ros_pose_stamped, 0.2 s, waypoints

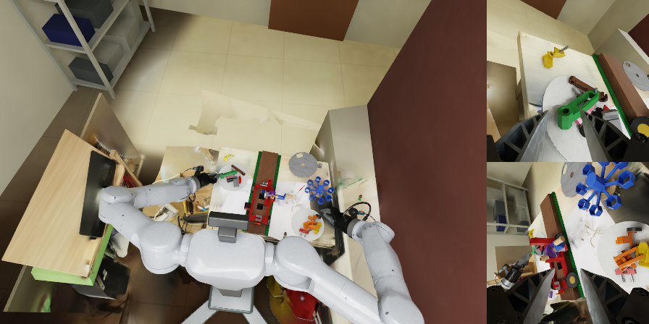R 257 -366 218, 52 54 -67, -34 -59 -74, 27. L 465 125 44, 63 -56 -53, -27 -81 52, 34. Camera -155 -47 1355, 48 3 -88, 10 -99 2
right_pose: {position: {x: 0.2571, y: -0.3665, z: 0.2181}, orientation: {x: -0.872, y: 0.272, z: -0.182, w: 0.365}}
right_gripper: {position: 0.0274}
left_pose: {position: {x: 0.4646, y: 0.1254, z: 0.0436}, orientation: {x: 0.875, y: -0.025, z: 0.371, w: 0.310}}
left_gripper: {position: 0.0341}

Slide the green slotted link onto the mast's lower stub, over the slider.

right_pose: {position: {x: 0.2570, y: -0.3664, z: 0.2181}, orientation: {x: -0.872, y: 0.272, z: -0.182, w: 0.364}}
right_gripper: {position: 0.0271}
left_pose: {position: {x: 0.4677, y: 0.1225, z: 0.0406}, orientation: {x: 0.875, y: -0.025, z: 0.371, w: 0.310}}
left_gripper: {position: 0.0350}
